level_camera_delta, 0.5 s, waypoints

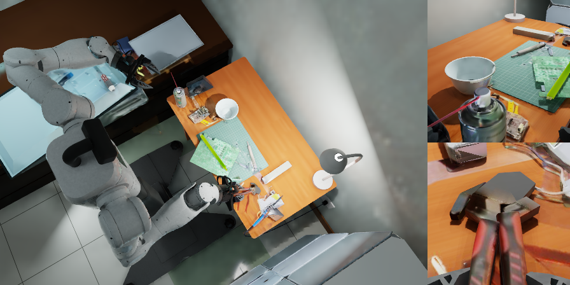R 117 1380 199, 72 68 15, 19 1 -98, 31. L -262 1209 663, 87 31 -39, -41 0 -91, 69. Camera 1393, 0 95 30, 100 0 0

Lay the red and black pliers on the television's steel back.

R502440521497485500469 L553497474522524506484
